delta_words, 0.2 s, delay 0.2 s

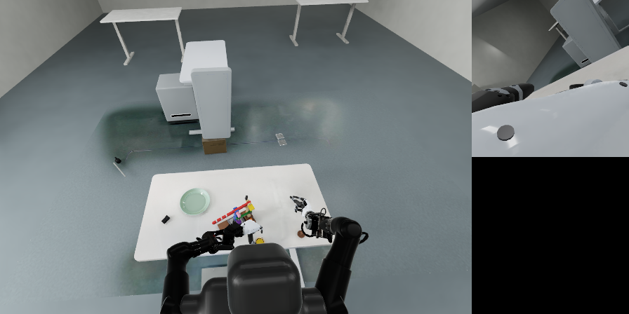R 305 1053 586, -54 -2 84, 61 68 41, 37, tips -27 114 187, -32 174 207, -38 125 157, -59 130 148, -79 136 140. L 99 1169 394, 40 85 -34, 57 6 82, 64, tips 9 102 196, 9 197 200, 23 127 151, 45 133 146, 66 138 140. Camera 1238, -2 76 65, 100 2 0

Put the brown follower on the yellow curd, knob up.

R left 10 down 21 near 24 tipnear 1 ccw 14 tipright 9 open 5t500500500i500500500l500500500 L right 0 open 5t500501500i500499500
